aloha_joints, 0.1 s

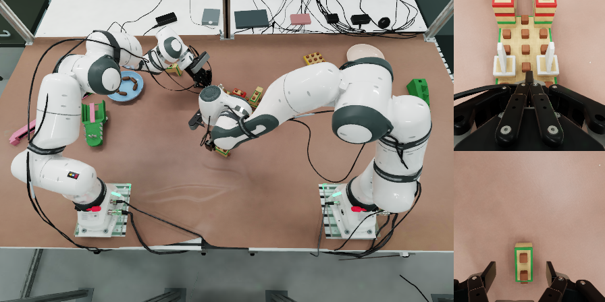R joints 66 26 1 -113 -2 138 11, 239 35 78, 0 0 -100, 83 -56 0, 71. L joints -14 55 -15 -79 -37 121 117, 562 77 41, -37 -59 -72, -86 50 3, 0. Camera -268 -27 1087, 42 2 -91, 0 -100 -2
[-0.240, 0.955, -0.270, -1.376, -0.638, 2.105, 2.044, 0.00, 1.147, 0.461, 0.016, -1.972, -0.030, 2.411, 0.200, 0.80]

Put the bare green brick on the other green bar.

[-0.252, 0.978, -0.256, -1.371, -0.617, 2.133, 2.066, 0.00, 1.144, 0.527, 0.017, -1.977, -0.036, 2.482, 0.177, 0.64]
